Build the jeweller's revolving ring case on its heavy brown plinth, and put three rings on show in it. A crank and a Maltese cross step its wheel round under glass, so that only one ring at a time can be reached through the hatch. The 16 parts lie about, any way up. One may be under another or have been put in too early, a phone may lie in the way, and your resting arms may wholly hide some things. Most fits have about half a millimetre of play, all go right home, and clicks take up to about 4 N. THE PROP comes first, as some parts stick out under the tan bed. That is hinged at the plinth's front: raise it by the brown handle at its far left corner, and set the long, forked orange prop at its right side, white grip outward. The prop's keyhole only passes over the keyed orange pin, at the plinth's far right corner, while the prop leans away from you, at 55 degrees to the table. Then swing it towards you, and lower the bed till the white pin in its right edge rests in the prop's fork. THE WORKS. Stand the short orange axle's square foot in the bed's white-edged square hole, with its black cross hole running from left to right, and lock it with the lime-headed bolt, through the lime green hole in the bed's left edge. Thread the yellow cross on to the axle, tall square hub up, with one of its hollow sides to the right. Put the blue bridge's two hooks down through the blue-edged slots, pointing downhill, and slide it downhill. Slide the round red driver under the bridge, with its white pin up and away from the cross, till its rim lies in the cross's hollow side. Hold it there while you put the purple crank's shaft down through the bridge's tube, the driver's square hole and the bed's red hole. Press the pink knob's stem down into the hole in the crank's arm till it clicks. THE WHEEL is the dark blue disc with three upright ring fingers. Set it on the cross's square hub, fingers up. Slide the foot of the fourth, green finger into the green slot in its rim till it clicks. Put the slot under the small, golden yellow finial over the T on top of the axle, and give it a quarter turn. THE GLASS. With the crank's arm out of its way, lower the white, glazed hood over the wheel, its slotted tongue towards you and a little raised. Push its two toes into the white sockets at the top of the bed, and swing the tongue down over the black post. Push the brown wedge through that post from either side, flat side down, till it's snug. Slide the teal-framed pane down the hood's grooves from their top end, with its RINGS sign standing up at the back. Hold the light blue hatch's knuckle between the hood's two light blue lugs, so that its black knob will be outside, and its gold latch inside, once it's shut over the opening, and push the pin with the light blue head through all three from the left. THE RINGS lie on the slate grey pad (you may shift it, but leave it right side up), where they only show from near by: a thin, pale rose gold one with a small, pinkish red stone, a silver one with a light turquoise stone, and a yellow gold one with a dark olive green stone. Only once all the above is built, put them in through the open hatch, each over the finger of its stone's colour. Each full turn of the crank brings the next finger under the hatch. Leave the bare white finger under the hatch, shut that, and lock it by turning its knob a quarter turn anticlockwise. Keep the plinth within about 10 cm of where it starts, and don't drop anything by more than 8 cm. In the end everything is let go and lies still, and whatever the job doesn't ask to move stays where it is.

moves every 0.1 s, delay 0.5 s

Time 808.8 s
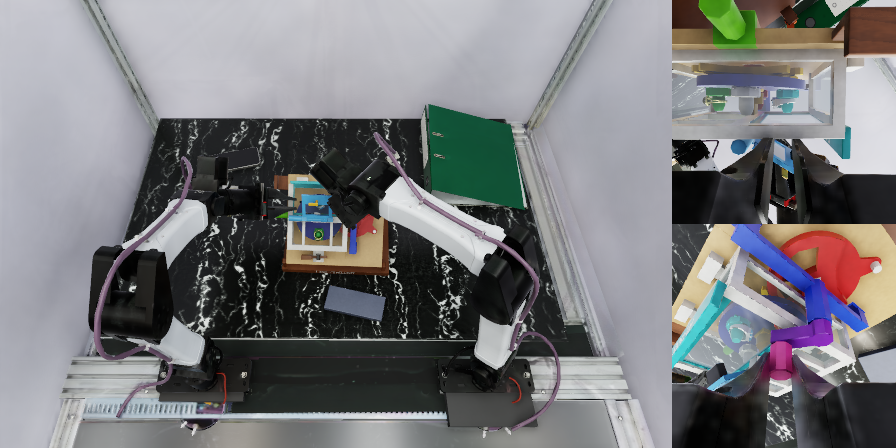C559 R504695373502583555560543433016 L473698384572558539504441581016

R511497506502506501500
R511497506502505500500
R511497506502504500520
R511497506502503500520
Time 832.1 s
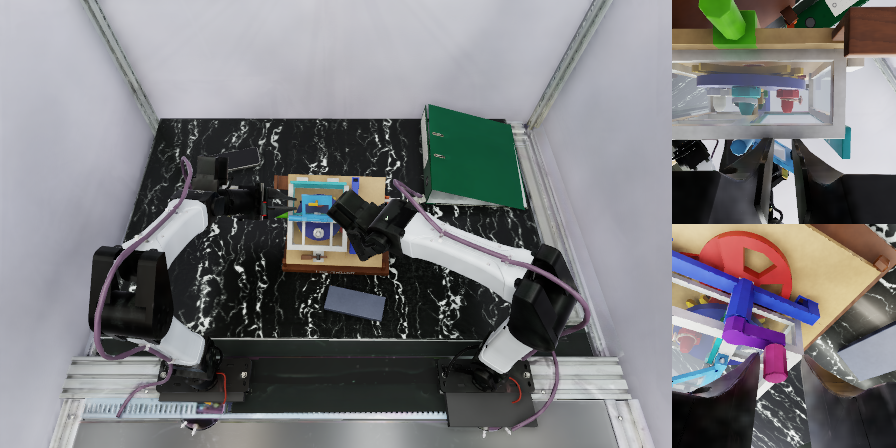C559 R512703361504582556545549425034 L473698384572558539504441581016

R498497501
R499498501
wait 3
R500498499 L500499499
R500497498 L500498498
R500495497 L500496497
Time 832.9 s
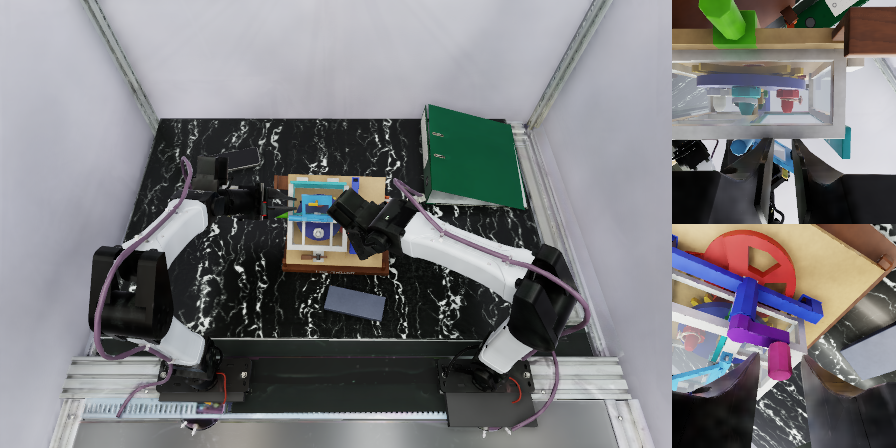C559 R511702362504582557544550425034 L473698384572558539504441581016

R500493496 L500494496
R500490493 L501492494498501498520
R502489491 L501490493497501496520
R503486487 L502487494495502493515
R505484486 L503483495495502490500
R506487488 L504483495495503490500
R507491490 L505482494494504487500
R507496493498502497500 L506480494493504485500
R506499494498501497500 L506479494492505483500
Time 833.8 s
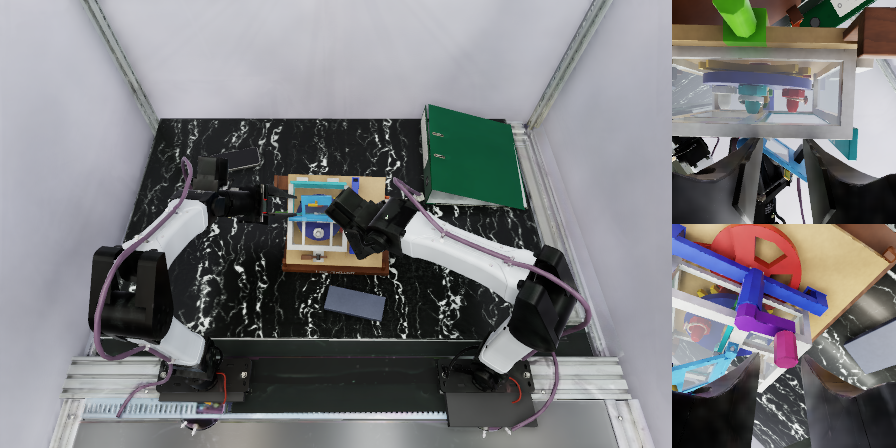C559 R510700361502582557544551426034 L473699382572559537504443582034

R505500496 L507478494491505481500
R505503497 L507477494491506481500
R506504497 L506476495491505480500
R505504497 L505475496492505480500
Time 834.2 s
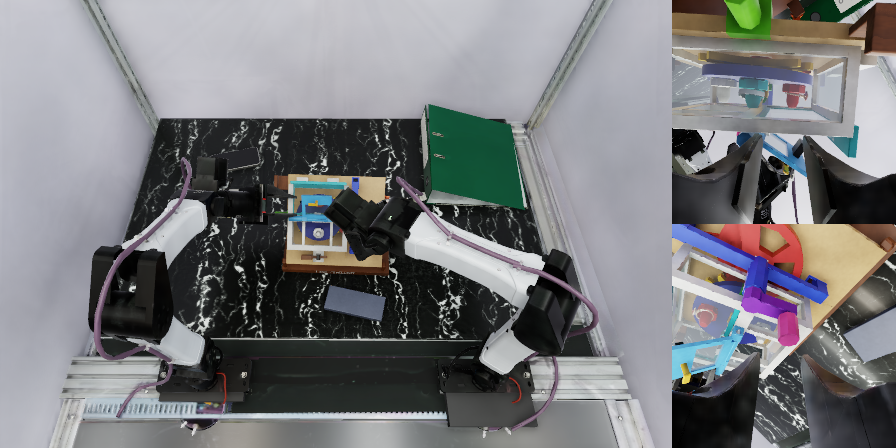C559 R510696358502582558544551426034 L473698382574557535502447585035

R504504498 L505474497492505480500
R503503498 L505474496493505480500
R502502499 L504475496493505480500
R501502499 L503477497496504484500
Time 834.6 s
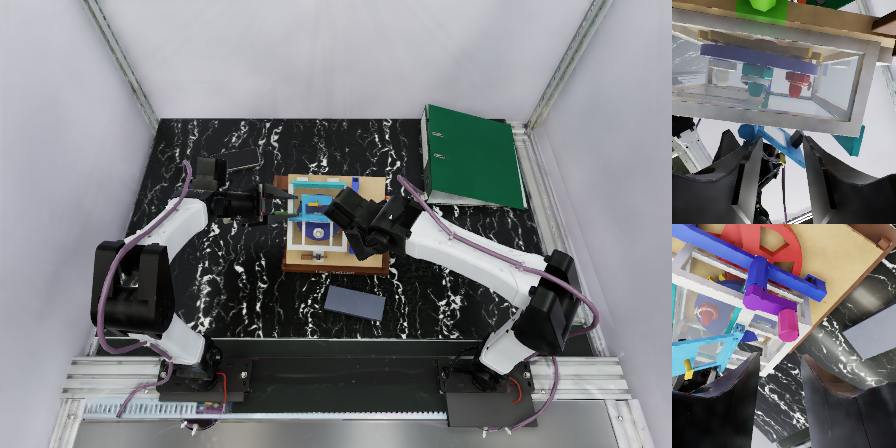C559 R510694358502582557544551426034 L475697380581552528498455589035

L501482496497504487500
L500487496498503490500
L499489496499503492500
L499491496499503493500
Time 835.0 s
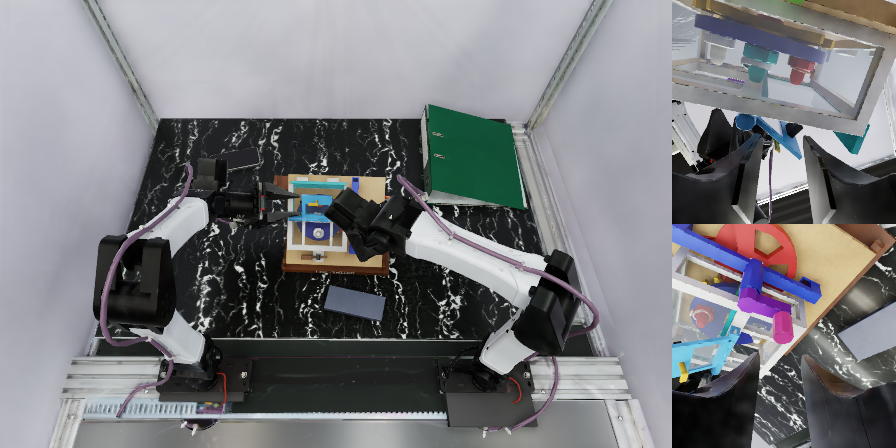C559 R511695357504582557544549425034 L476695380587543522494464593035

L499491497500503494500
L499492497500503494500
L499493497500502496500
L500495498500501497500
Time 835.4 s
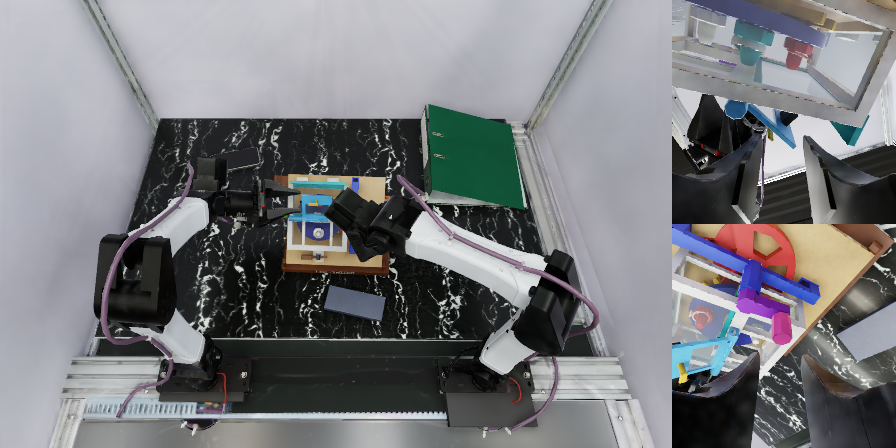C559 R511695357504582557544549425034 L477692380590538521492467594035

L500497498
hold
hold
hold
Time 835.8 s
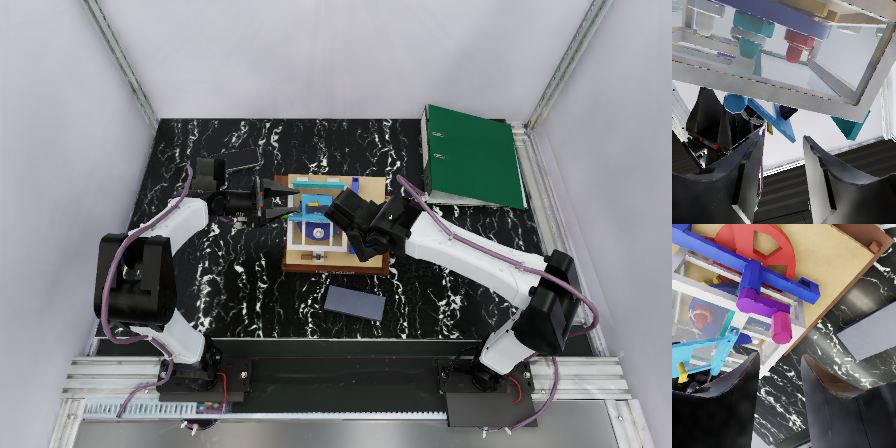C559 R511695357504582557544549425034 L477691380592534519492467594035

hold
L502500500
L505500500
L508501501
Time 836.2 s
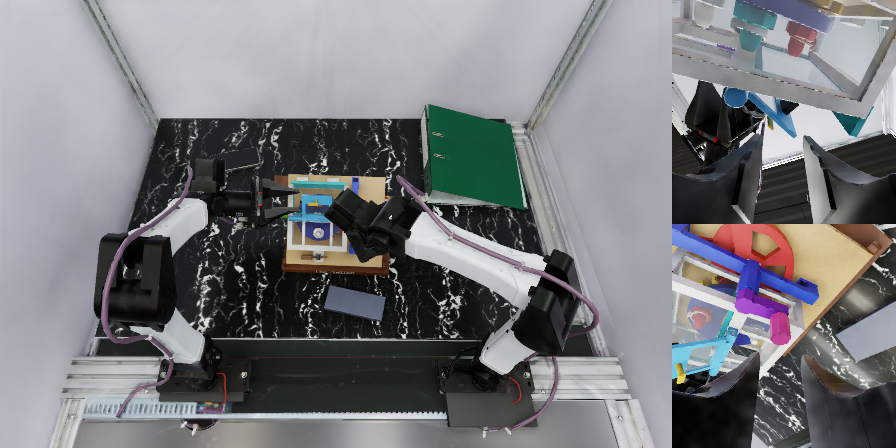C559 R511695357504583556545549425034 L477690379593532518492468595035

L511501501
L513502502
L515504503
L512504502503500502500
L508503501505500503500
L504503498504500503493
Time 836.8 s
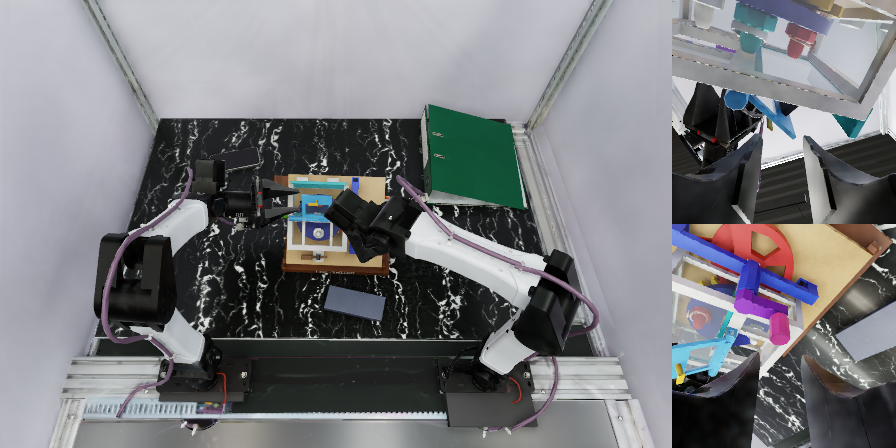C559 R511695357504583556545549425034 L477690379593531518492469595035

L503503495503499503493
L502503492503499503489
L502501490503499503494
L502498490504499503492
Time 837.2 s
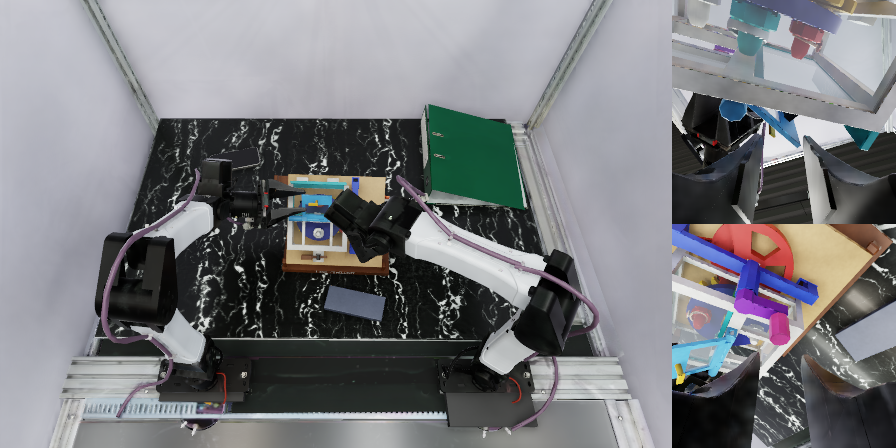C559 R511695357504583556545549425034 L481690379594530517493468594035

L502498490504499503495
L502500489504499503494
L502501489503499503500
L503503490505500503500
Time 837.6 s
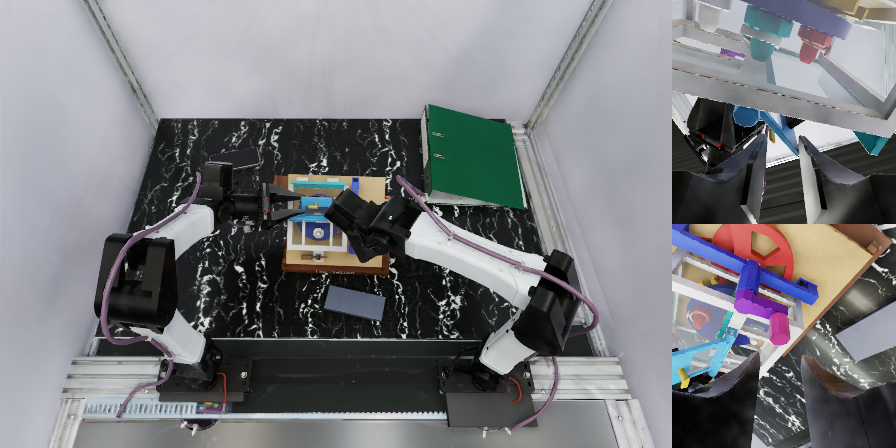C559 R511695357504583556545549425034 L481691377594531517493469595025

L503503491507500503500
L503504491513502504500
L502505491520504506500
L502505492526506507500
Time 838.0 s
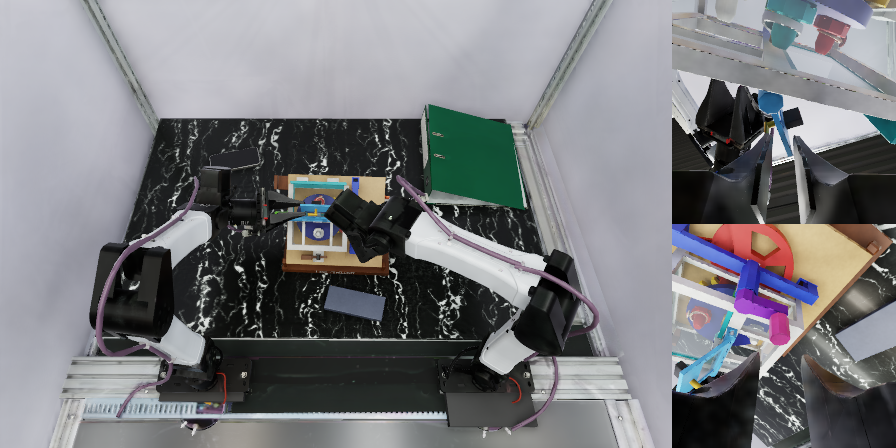C559 R511695357504583556545549425034 L480691374594531517493468594018

L502506491529507507500
L502508491529507507500
L502509491530507507500
L502509492530508507500
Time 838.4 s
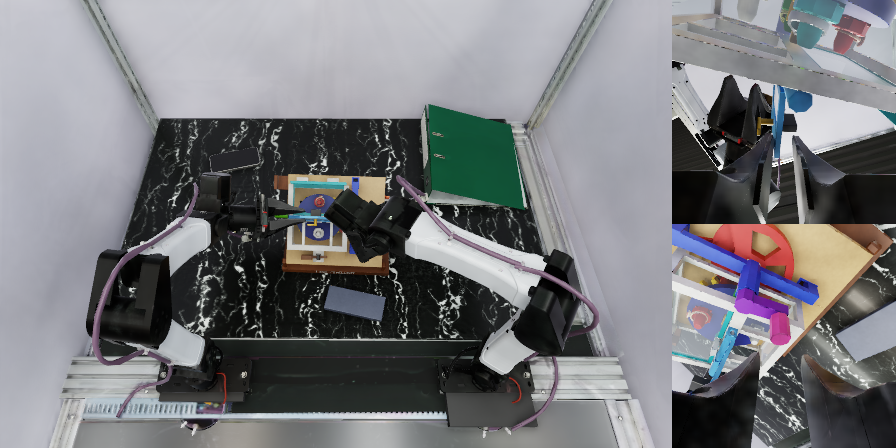C559 R511695357504582556545549425034 L480692370594531517494465594017

L502509493531508507500
L502509493531508507500
L502511493531508507500
L503512494531508507500
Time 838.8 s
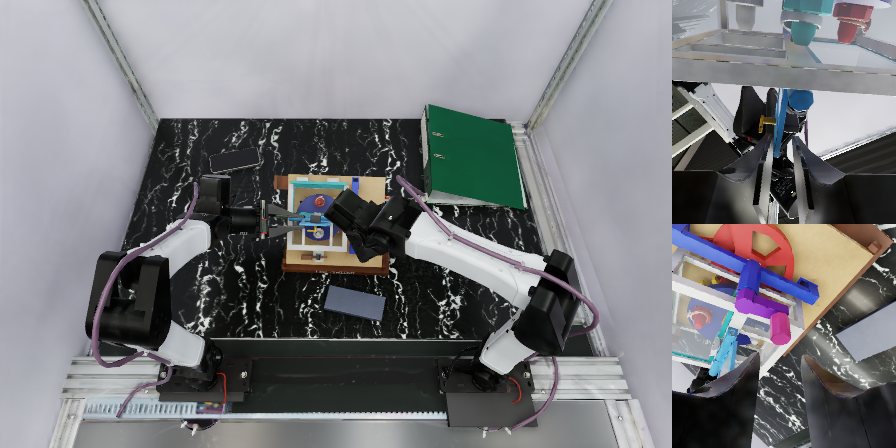C559 R511695357504582556545549425034 L480693368594530517502447585017

L503512496532508508500
L503512497532508508500
L502513499532507507500
L502514500531507507500
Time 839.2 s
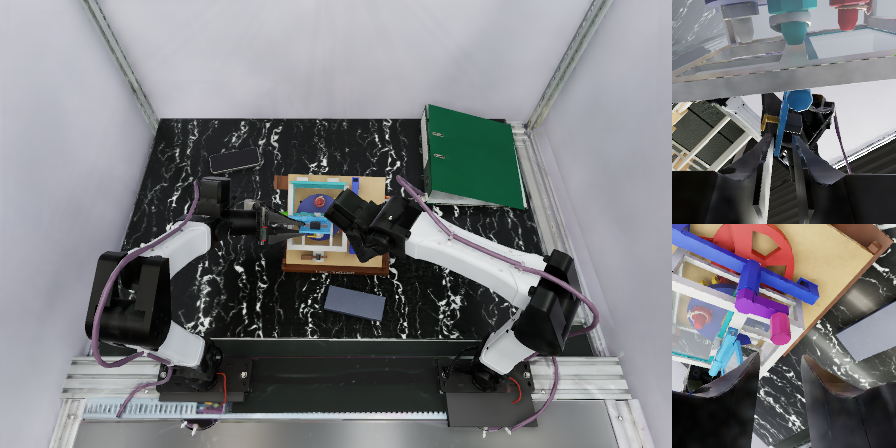C559 R511695357504582556545549425034 L480695365594530517510429570017

L502515500531507507500
L503514502530507507500
L503515503529507507500
L502513504522505506500
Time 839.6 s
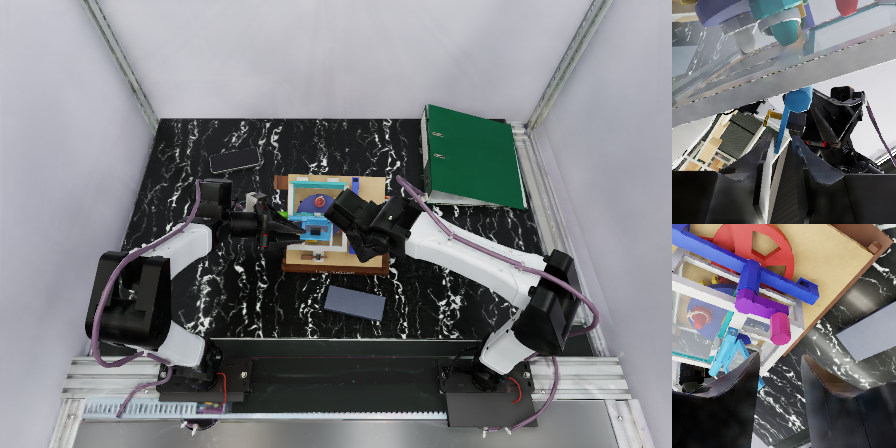C559 R511695357504582556545549425034 L481697363594529517517415550017

L502514505521505506500
L502515505520505506500
L502515505519504506500
L503514505519504506500
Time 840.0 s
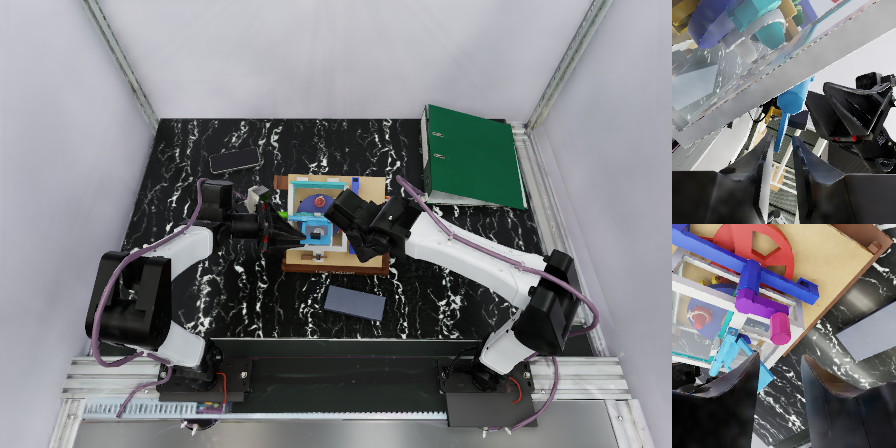C559 R511695357504582556545549425034 L481699362594528518523406527017

L502512505516503505500
L502511505513502505500
L502510505509501504500
L502509505507500504500
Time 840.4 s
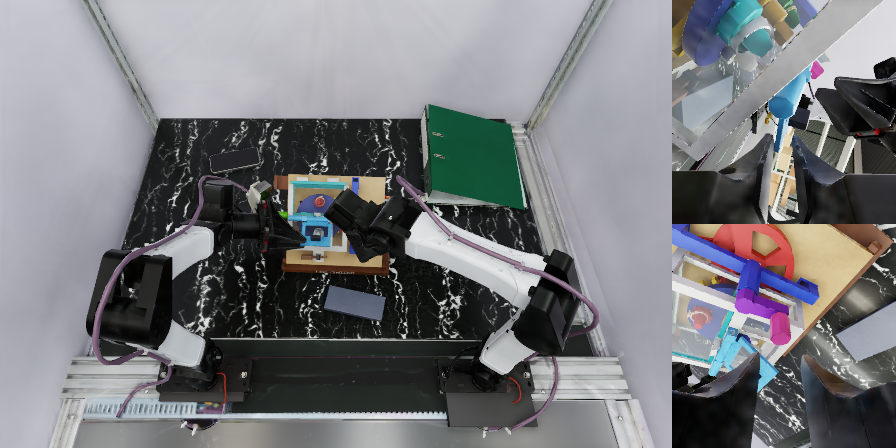C559 R511695357504582556545549425034 L481701362594528518527404509017

L502509504505500504500
L502508504504500503500
L502507503503500503500
L501504503
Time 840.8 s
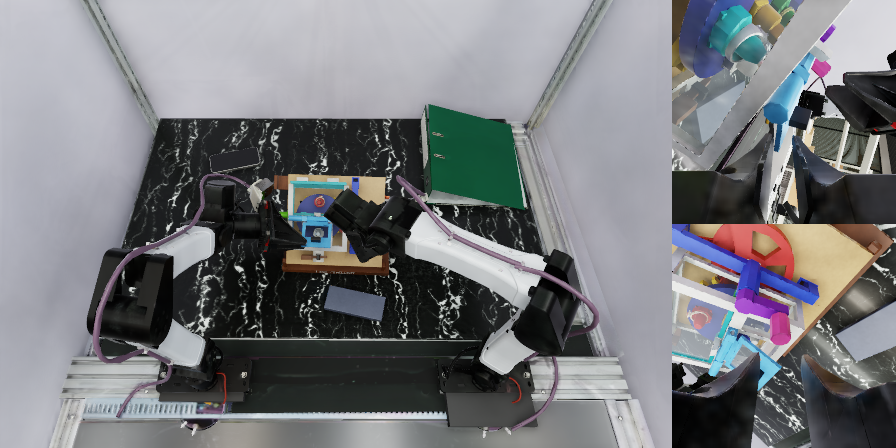C559 R511695357504582556545549425034 L481702362594528518529404497017

L501501502
hold
L500498501
L500498501
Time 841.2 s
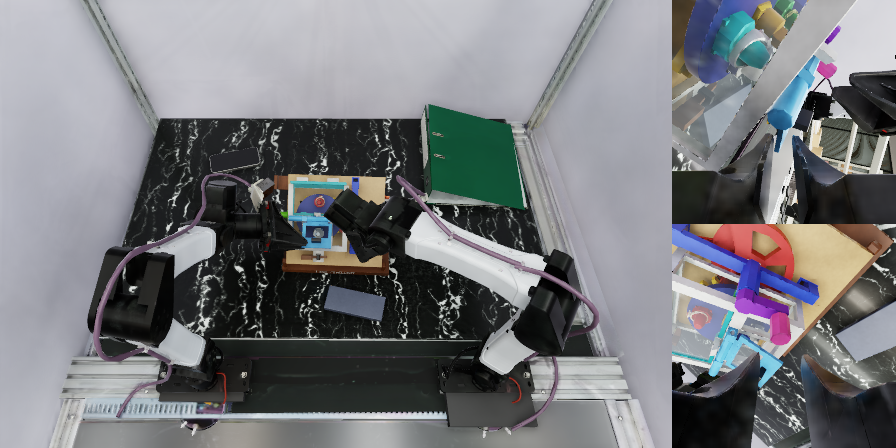C559 R511695357504582556545549425034 L482704362594529518530405494017

L500498501
L500498501
L500498501
L500498501
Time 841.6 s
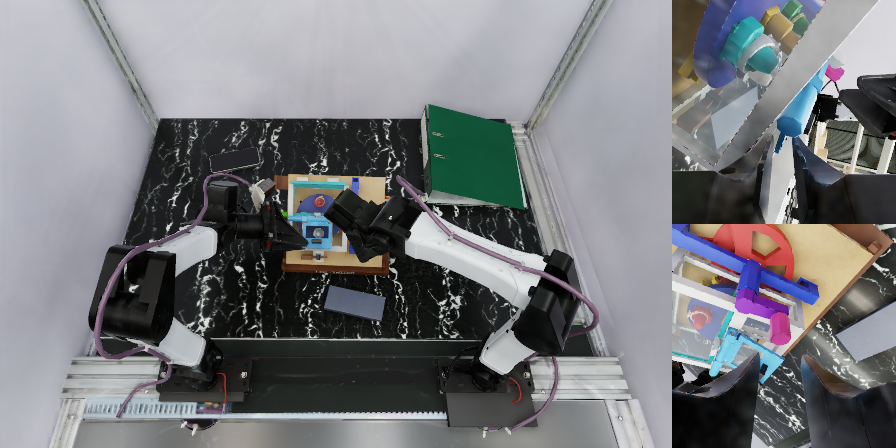C559 R511695357504582556545549425034 L482705363593530519532406493017

L500498501
L500498500
R501499500 L499499500
R502499500 L498500500500500501500
R503498499 L497500500
R504497499 L495500500
R506497498 L493499500
R508496498 L492499501
R509495497 L490499501
R509492496 L490498500
R514490495 L489496497
R519489493 L488494495
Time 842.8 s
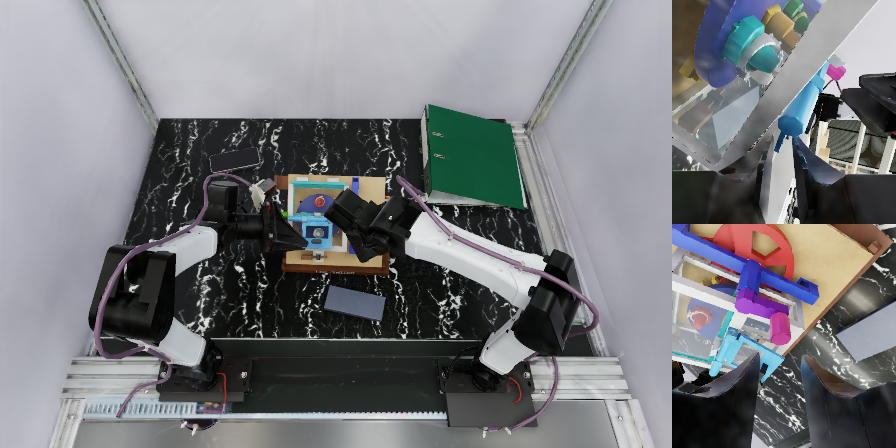C559 R511695357504582556545549425034 L482705362593531519533406492017

R527490505497499504500 L491491492503504503500
R533492518494497508500 L494488490507508508500
R527495519493497508500 L497487491508508508500
R518497523492493512500 L498489490509509510500
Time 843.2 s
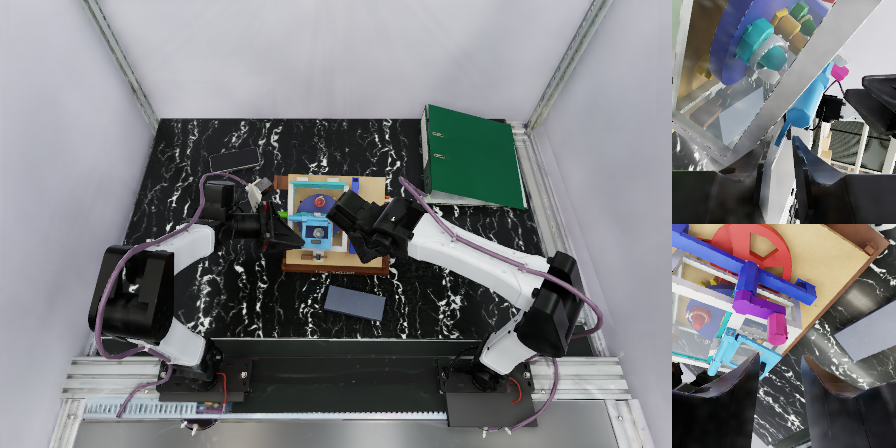C559 R512695356504582557544549425034 L479706363593532520534406492017

R508498524492489515500 L497494487508509512500
R506498526492488516500 L498497487507508513500
R510497533492489518500 L497496488509508514507
R506497533492487519500 L497496488510508515507
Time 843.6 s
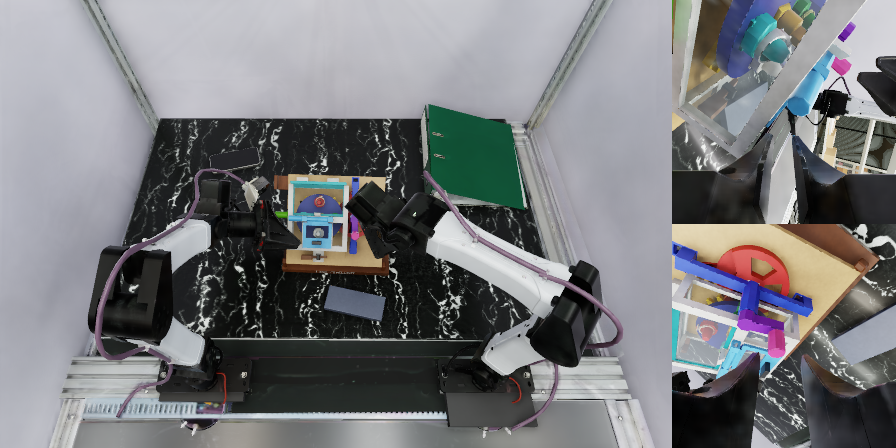C559 R521692359503583555540550423034 L477704363592534518537408488017

R502497532492487519500 L497496489509508514506
R503492536494487520500 L497495490510508514500
R503487537495487521500 L497496490510508515500
R503486535496487521500 L496496490510508514500
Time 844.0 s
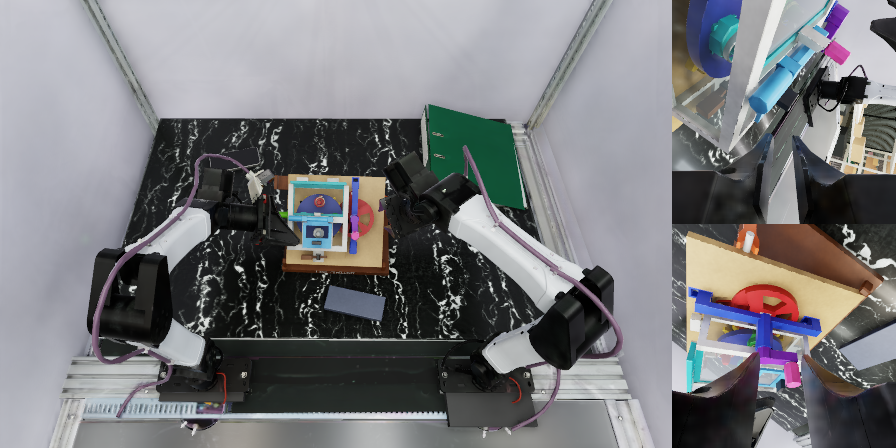C559 R529692368494587549536548420034 L478702362590541514543413476017

R506487536496488521500 L497495490511508515500
R507490533494487521500 L496494491511508515500
R507489529494488520500 L496495491510507514500
R510489530493489521500 L496495492511507514500
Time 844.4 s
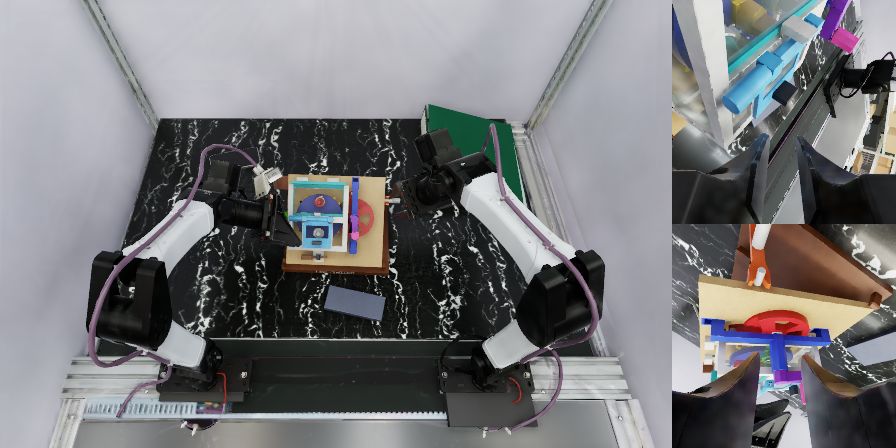C559 R534695378480590539533543416034 L479701360586550511551422464023

R511490528492489522500 L496496493511507515500
R510489525492489521500 L496495493510507514500
R505490513494491517500 L497494494512508516500
R499490498496493512500 L497494494514509518500
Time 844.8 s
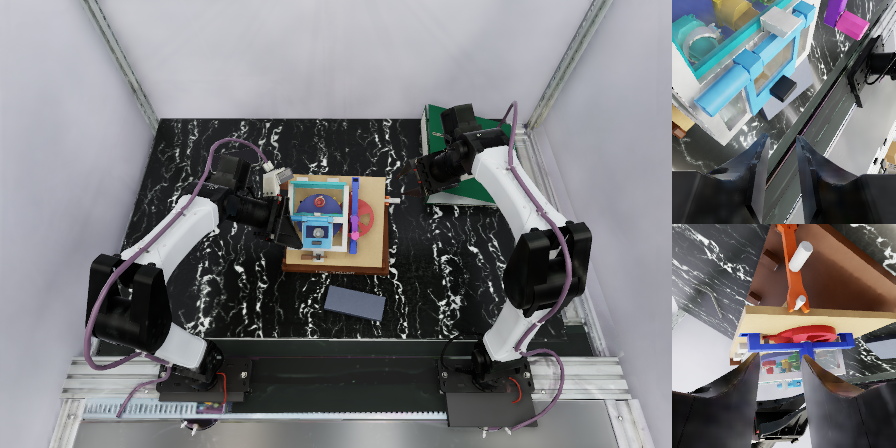C559 R539694392464588533531544416034 L480700359580560509556432452023

R494487489497494509500 L497495494515510520500
R494485491500495508500 L497495494516511520500
R495485494501496507500 L495496497516510521500
R495486497501497507500 L494497498517510521500
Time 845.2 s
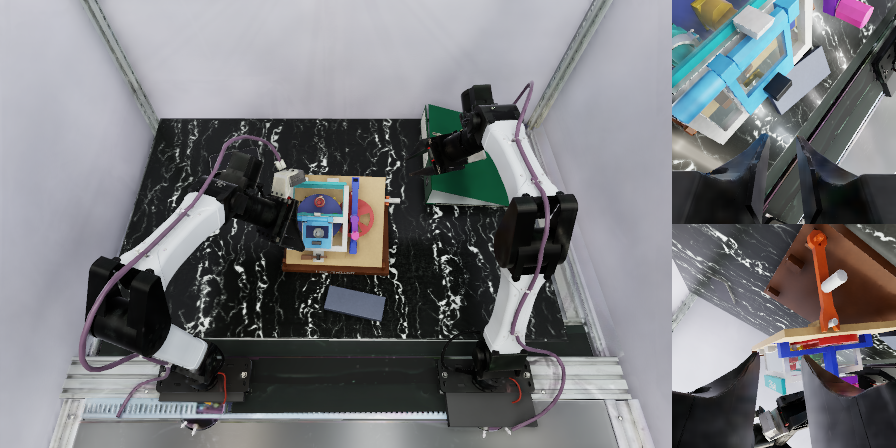C559 R545694405451583525529543414034 L482700357573568509559444441023

R496487498501498506500 L495497498517510521500
R498489499501499504500 L495498499517509521500
R500494500 L494499501517509522500
R502498500 L494500503517509522500
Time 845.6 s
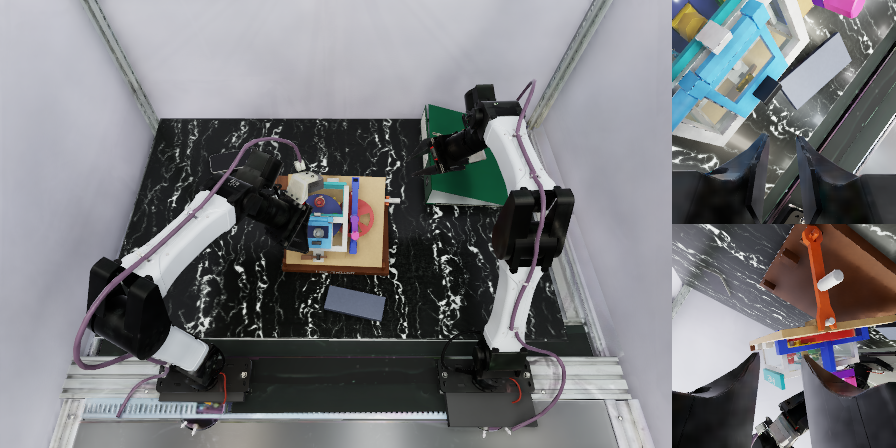C559 R545695404446582520530541414034 L485699355562578511557465426023

R502499501 L494501504517509522500
L494503505516509523500
L493503505516508523500
L494501506517508522500
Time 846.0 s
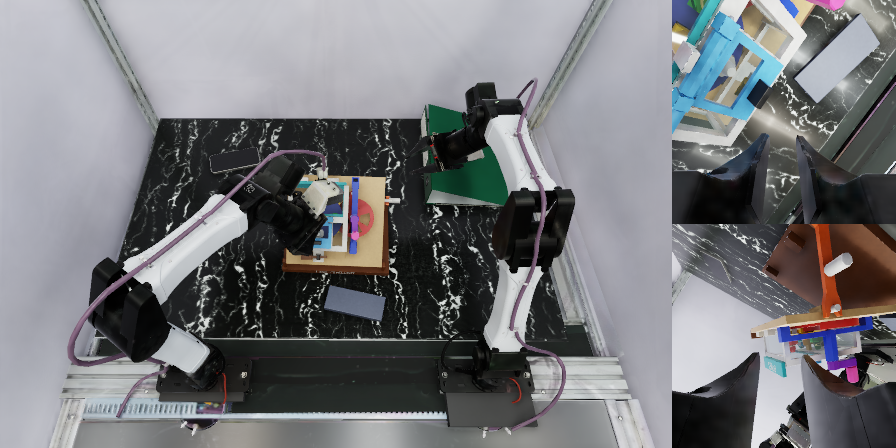C559 R544692403442579519530543415034 L487699353551584516552485416023

L493500507518509522500
L493500508518509522500
L493499509518509522500
L494499510518509522500
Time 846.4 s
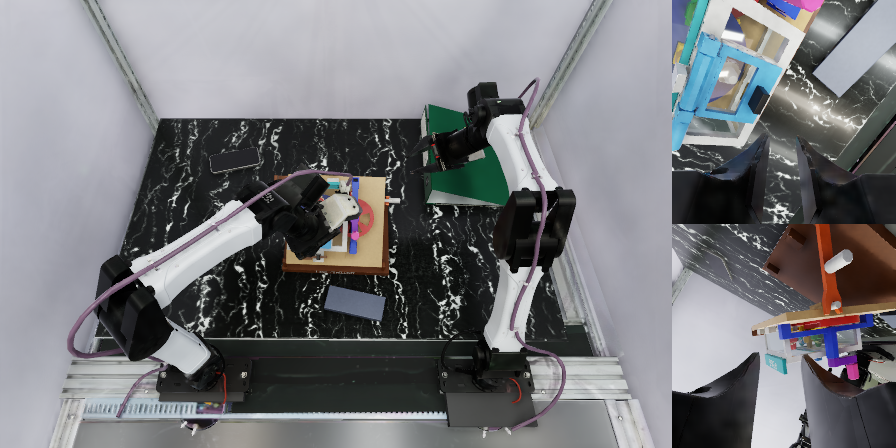C559 R544692403442579519530543415034 L489699353538589524541507409023

L494498510519509522500
L495498511520509522500
L494498512520509521500
L494499513520509521500
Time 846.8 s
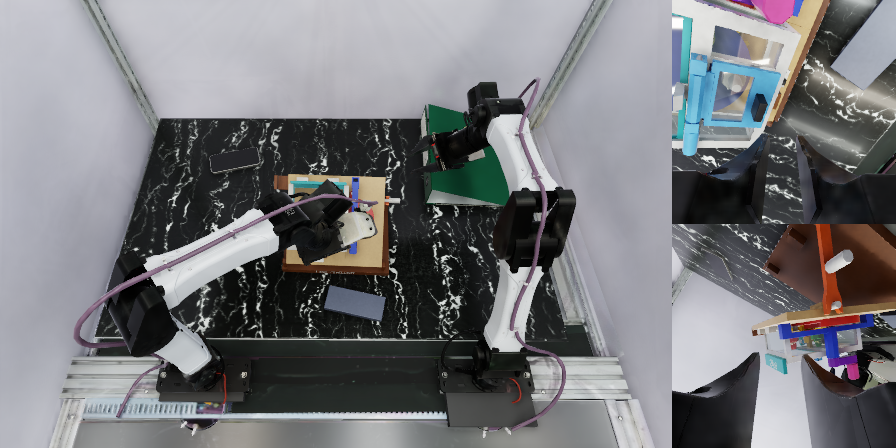C559 R544691403442579519530543415034 L491701352526591533527526407023

L492499512516506516500
L490501509511502512500
L489501507507499508500
L489500506505498506500
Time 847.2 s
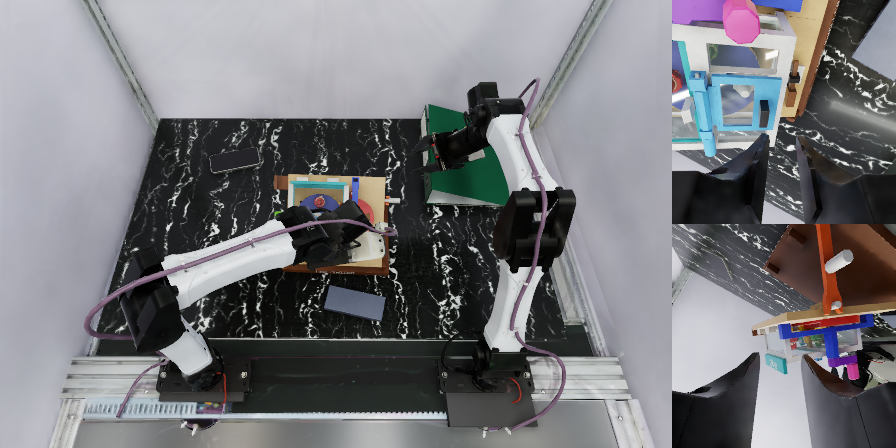C559 R544691403442579519530543415034 L492703352515589544509543410023

L490501504504498505500
L490502503504498504500
L491502502503498504500
L493502501502499503500
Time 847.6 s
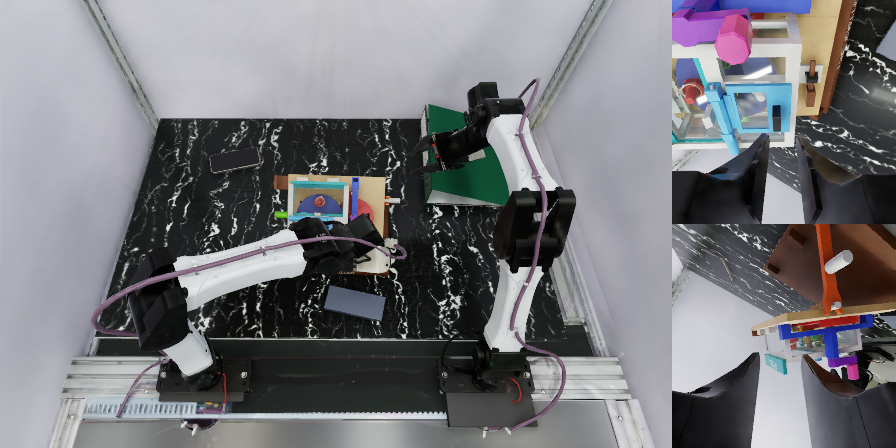C559 R544692403442579519530543415034 L494703353510584553496554416023

L497499501
hold
hold
hold
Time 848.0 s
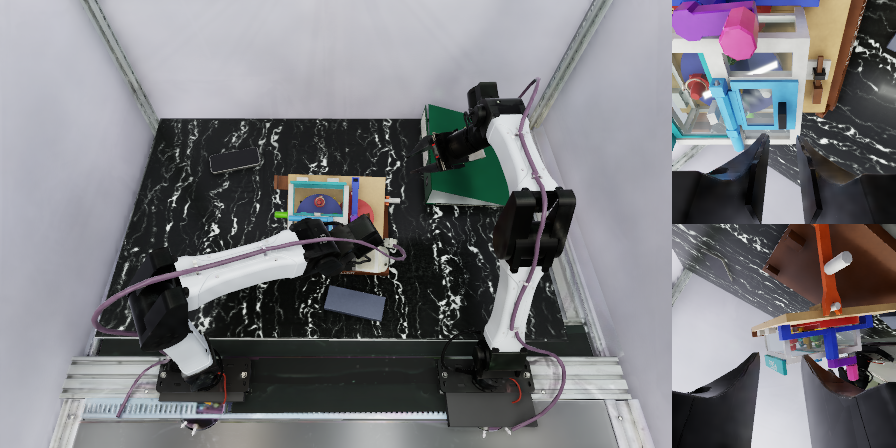C559 R544692403442579519530543415034 L492703354507583556495556417023

hold
L500501501
L499503503499499499500
L499505505
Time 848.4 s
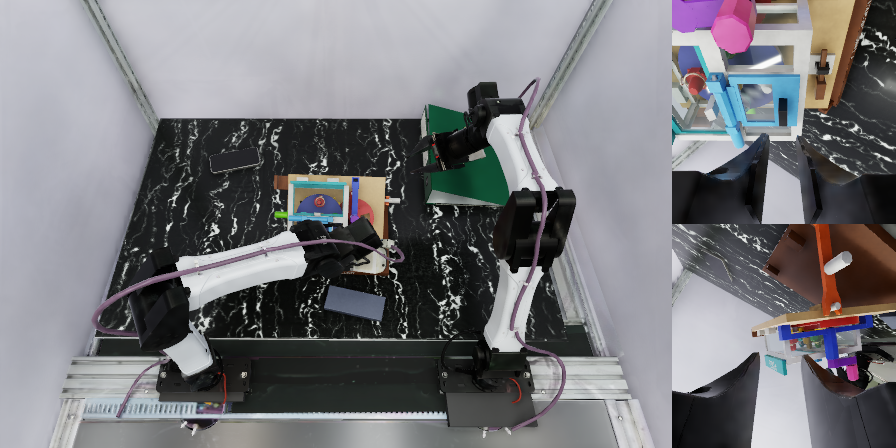C559 R544692403442579519530543415034 L491703355504582557494557418023

L500507507
L500510509
L500511509
L501511507
L502511507
L502511507
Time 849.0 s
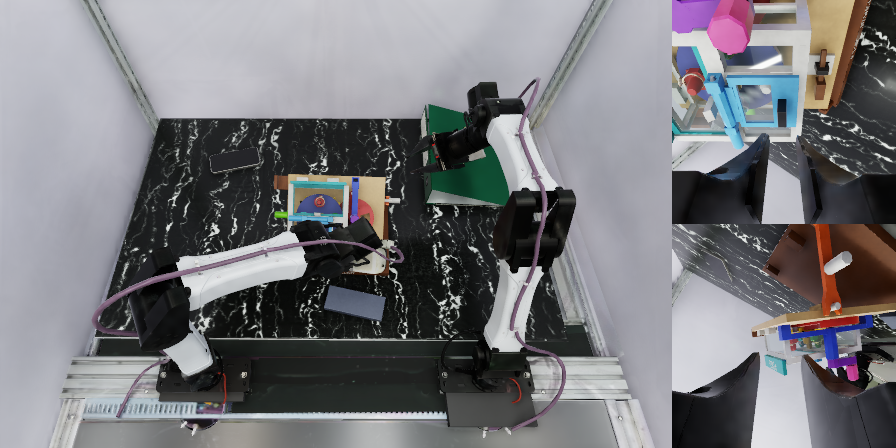C559 R544692403442579519530543415034 L491704355504582557494557418023

L502511507
L501511506
L502509504
L502507503
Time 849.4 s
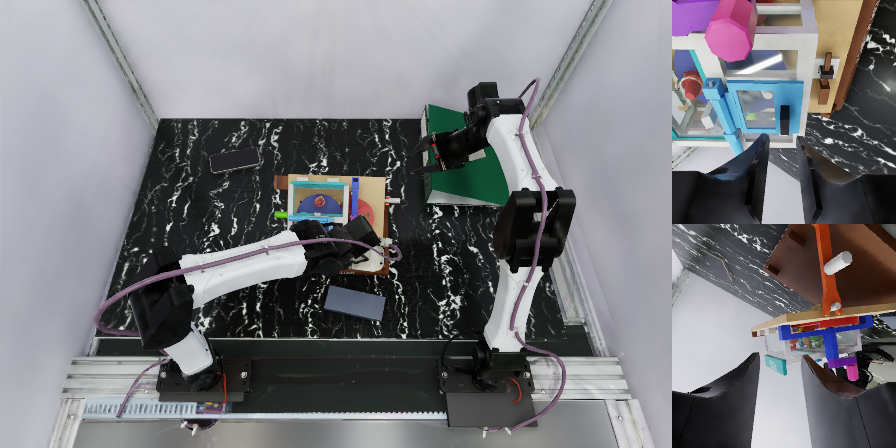C559 R544692403442579519530543415034 L490706357504581558495558419023

L502506502
L501506501
L501506501498500500483
L501506501498500500483
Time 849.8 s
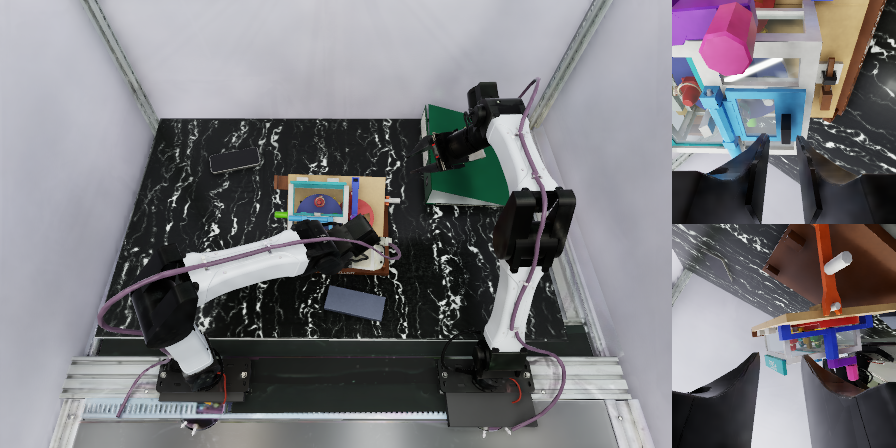C559 R544692403442579519530543415034 L490708359504581558495558419023

L501505501498500500488
L501503502
L501503501
L501503501
